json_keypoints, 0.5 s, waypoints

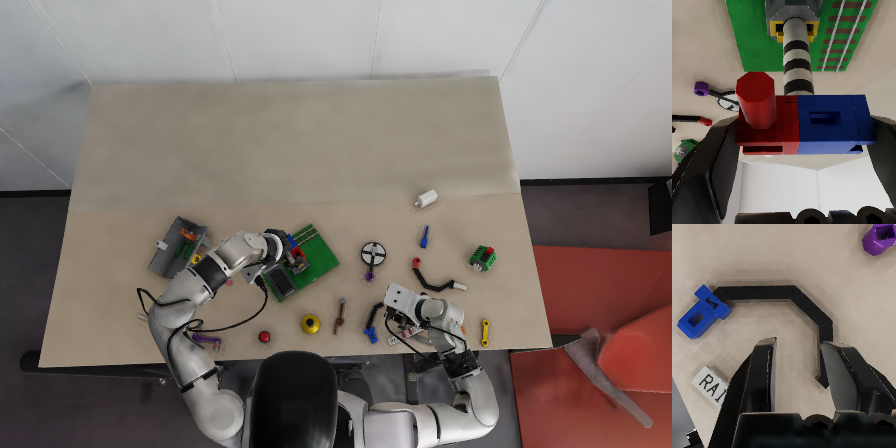R 248 -178 42, 17 46 -87, 94 -34 0, 26. L 359 61 128, 31 -41 -86, 80 60 0, 66. Camera 26 -43 1092, 38 1 -92, 4 -100 1
{"right": {"points": [227.9, -233.3, 146.3, 226.6, -169.9, 41.8, 270.1, -185.5, 42.1]}, "left": {"points": [322.3, 109.9, 231.4, 393.7, 86.3, 128.4, 325.0, 34.8, 128.4]}}

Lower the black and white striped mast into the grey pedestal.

{"right": {"points": [228.0, -233.3, 146.2, 226.9, -169.9, 41.8, 269.9, -185.4, 42.0]}, "left": {"points": [322.7, 109.5, 225.4, 377.5, 73.7, 122.4, 341.1, 46.5, 122.5]}}
